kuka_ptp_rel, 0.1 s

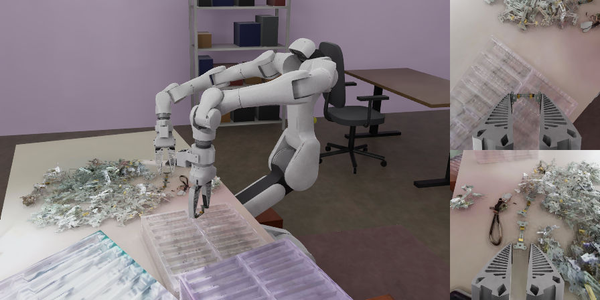R joints -25 -58 -69 -88 21 -33 62, 560 -194 24, 10 43 -90, 97 -23 0, 46. L joints -14 54 109 -84 -41 63 -53, 562 343 96, 6 -5 -100, -77 -64 -1, 78. Camera 955 1692 827, -32 -88 -34, -94 34 0

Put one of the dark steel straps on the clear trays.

R: GRIP(46.5)
L: PTP_REL {A1 0.09, A2 0.02, A3 -0.01, A4 -0.01, A5 -0.01, A6 -0.05, A7 0.06}
L: GRIP(66.9)
